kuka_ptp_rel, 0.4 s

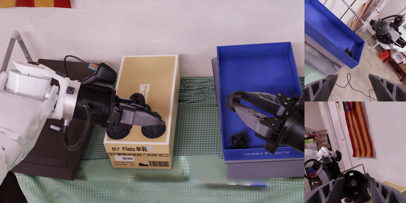R joints -13 -36 2 -95 97 -10 26, 526 -1 272, 43 89 15, 89 -39 -25, 35. L joints -20 -49 44 -52 -104 33 -82, 521 156 223, 1 -93 -38, -70 -27 66, 52. Camera -2 3 957, 61 18 -78, 11 -98 -14

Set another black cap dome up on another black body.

R: PTP_REL {A1 -0.05, A2 0.05, A3 0.14, A4 -0.06, A5 0.00, A6 0.15, A7 -0.06}
R: GRIP(24.6)
L: PTP_REL {A1 7.51, A2 -2.13, A3 -3.43, A4 3.05, A5 -8.83, A6 3.70, A7 -4.89}
L: GRIP(52.6)
